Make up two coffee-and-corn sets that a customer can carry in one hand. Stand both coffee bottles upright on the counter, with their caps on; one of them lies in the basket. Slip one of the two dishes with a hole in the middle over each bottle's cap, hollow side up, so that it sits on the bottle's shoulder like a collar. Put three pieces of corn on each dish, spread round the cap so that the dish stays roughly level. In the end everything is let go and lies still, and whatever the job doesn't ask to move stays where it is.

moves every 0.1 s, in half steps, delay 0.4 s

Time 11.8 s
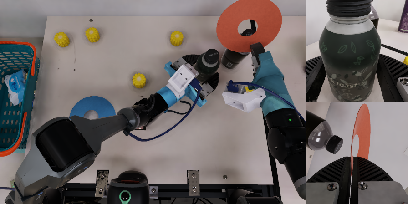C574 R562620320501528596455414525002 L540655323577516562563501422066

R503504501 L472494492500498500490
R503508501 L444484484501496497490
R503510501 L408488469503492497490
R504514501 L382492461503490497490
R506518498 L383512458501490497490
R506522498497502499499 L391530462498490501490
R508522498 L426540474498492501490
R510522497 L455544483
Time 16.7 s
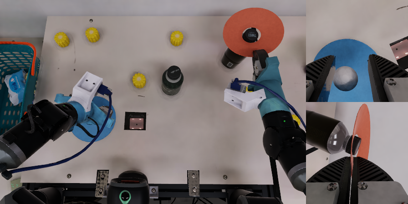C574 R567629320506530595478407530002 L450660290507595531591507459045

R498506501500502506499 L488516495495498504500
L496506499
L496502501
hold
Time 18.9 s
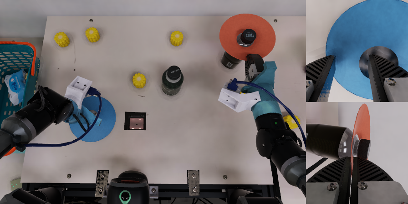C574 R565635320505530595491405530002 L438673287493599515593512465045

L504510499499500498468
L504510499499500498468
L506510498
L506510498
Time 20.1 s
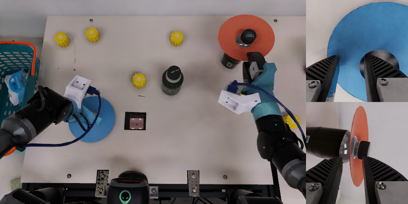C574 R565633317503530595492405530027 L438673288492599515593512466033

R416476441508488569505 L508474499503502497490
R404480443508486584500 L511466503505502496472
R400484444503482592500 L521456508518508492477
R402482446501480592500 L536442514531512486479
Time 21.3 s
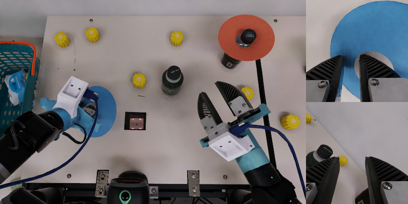C574 R528620290457514589571444543035 L448655292514585551590511457020

R404470451448476572500 L591366535557526450490
R405474455446480566500 L591362533553526449490
R426480478460488547500 L580374526545524456490
R442486502474494530500 L568392522536522461490
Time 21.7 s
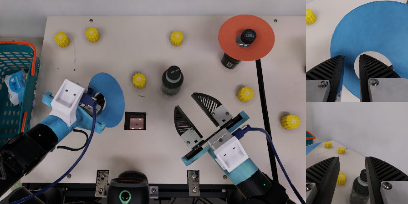C574 R512616281438509578577491563035 L460640298537559572586507449020

R468492511488498514500 L545424515523514474490
R483492506498500507500 L526448508513508483490
R495494504 L512466505507502489490
R499490503 L506474504504500492490
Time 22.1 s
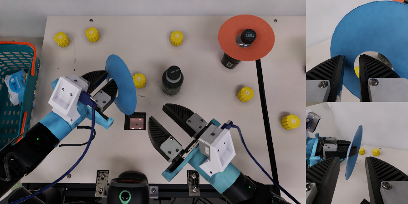C574 R498614276428510569568532566035 L474623303559528576578502438019

R501492502 L506474504504500494490
R499494503 L506476504504500492490
R498496501 L505480503503500495490
L503486501
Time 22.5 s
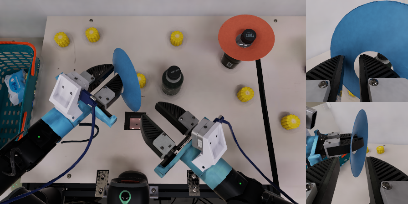C574 R497614277428510569567534566035 L476620303561524575577502436019

L501492502
hold
hold
hold
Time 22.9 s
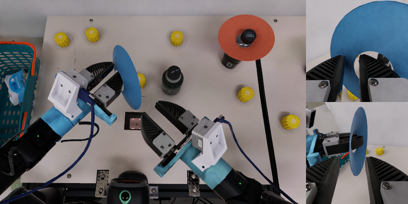C574 R496613277428509569568533566035 L476618304562522576577501436019

hold
R483498512
R466496524501500497500
R459494535
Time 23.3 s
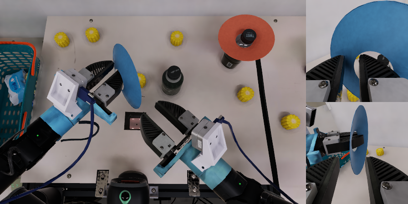C574 R496613277428508569568532566035 L476617304562522576577500437019

R459498541
R474500530
R485496520
R495496510501500502464
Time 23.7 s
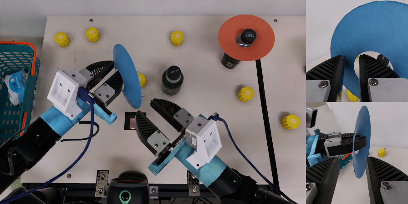C574 R491613280428510569568532566035 L477617304562522575577501436019

R500498506501500502464
R504498505501500502478
R503498501
hold
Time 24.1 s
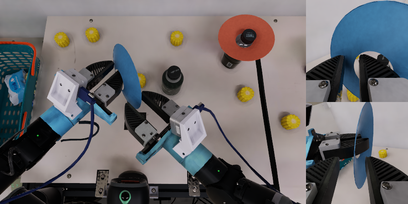C574 R487614283428510569568531567022 L477617304562522575577501436019

hold
hold
hold
hold
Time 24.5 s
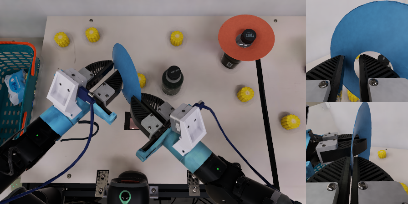C574 R488614284428510569568532566002 L476617304562522576577501437019

hold
hold
hold
hold
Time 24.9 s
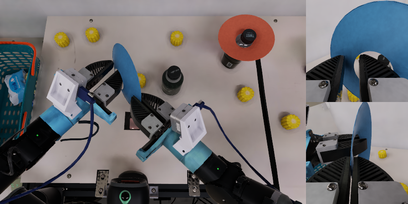C574 R488614284428509569568532566002 L476617304562522576577501437019

L497500499500500500517
L494500500499500498517
L486500496499500498513
R498496501 L484496489
R499496503 L472492473
R499498503 L464488459
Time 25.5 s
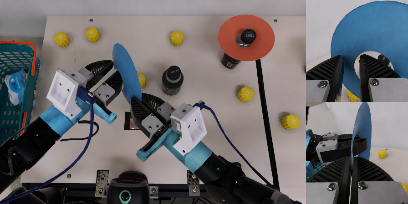C574 R488614284428509569568532566002 L475617305561522576578501438032

R503500503503502495499 L452494467499494503537
R504500505506502492499 L444504483496488506537
R511504507521500474499 L430532523490474516523
R518508509535498459499 L421554553486464521505
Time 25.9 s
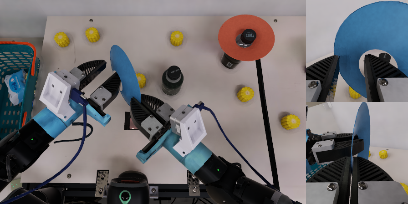C574 R488614283428509568567531567002 L472616302562521576577500437033

R527514512552496439499 L413564577481458527500
R531524511559496424499 L413562587478456528500
R533532510563494416499 L412560592473458528500
R533536510562494412499 L413558589471460528500
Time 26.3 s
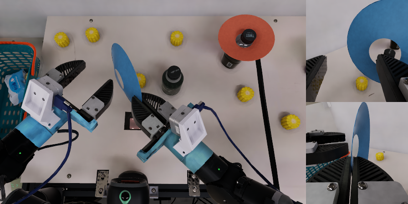C574 R489613285429509570570517569002 L462617302553526581583503444069

R533534510560494413499 L412560585466464526500
R532534508560494413499 L413562581461466523500
R535534510560492413499 L416566578458470518500
R535534512559492411499 L420568577456474512500
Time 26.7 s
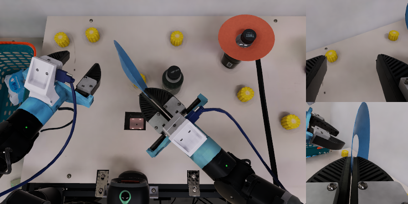C574 R495614288432512572562457566002 L448628318525545585593512466069

R535534512557490412499 L420566577458480505500
R535534510555490411499 L422562576458482501500
R535534510553490411499 L426562575462488493500
R537536511552490409499 L427562574465492488500
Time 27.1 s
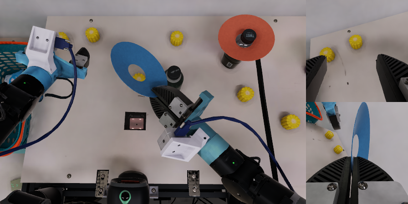C574 R500616290435516574533418547002 L435636330507563578597515479069

R542540514547492413499 L436558567470498485500
R545546517544494416499 L446554560475502483500
R550558519527502441499 L469552540484504489500
R554566522514510464499 L485552526491504492500
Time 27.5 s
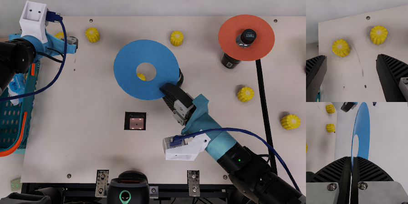C574 R505618293440520577486402515002 L422646344501578563599510486069

R537552515501508485499 L499536511494502496500
R518530509498506494499 L502518508
R505516503 L500502506
R503514501 L500498506
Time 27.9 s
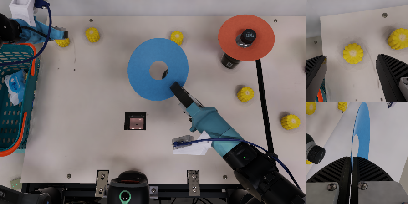C574 R513624296447525581452413495002 L415654351506584554599501486069

R503516501
R502516499
R502514499
R502510499
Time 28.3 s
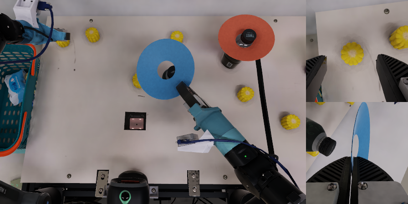C574 R515626297449525583449414494002 L415657352507584553599500486069

R500506500
hold
hold
hold
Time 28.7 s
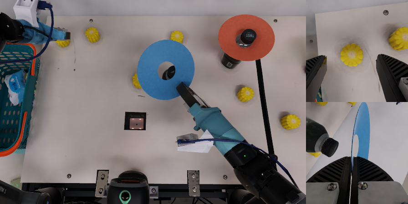C574 R516628297450526582449414496002 L415657352508584553599500485069

hold
R505510503
R511520507499504498499
R513528508
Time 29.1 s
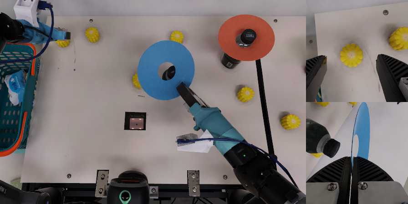C574 R516628297450527582449414497002 L415657353508584553599500485069

R514530510499506498499
R516528511499506498499
R514526510499506498499
R511516509
R508506504
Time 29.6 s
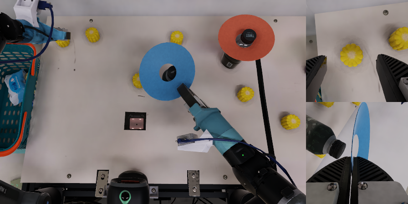C574 R517633298452528583449414499002 L415657353508584553599500485069

R505498503
R503498503
R503498503
R503498503
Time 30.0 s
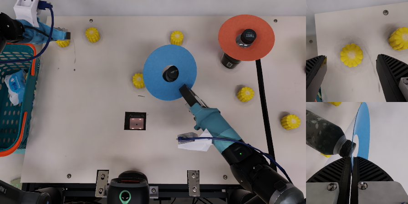C574 R518636299454529584449414501002 L415657353508584553599500485069

hold
hold
hold
hold
R504500501
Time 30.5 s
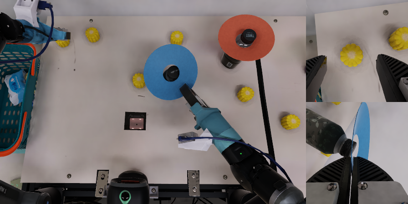C574 R519636299454529584448414501002 L415657353508584553599500485069

R508502504500502500499
R510502505500504500499
R509504503
R510504505500504500499
R512506505
R509508503494506508499
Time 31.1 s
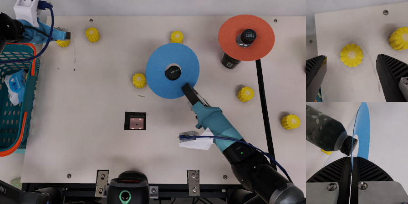C574 R520636300455528585448414501002 L415657353508584553599500485069

R509510501492506513499
R504514499488508521499
R504516499485508524499
R501516497485508524499
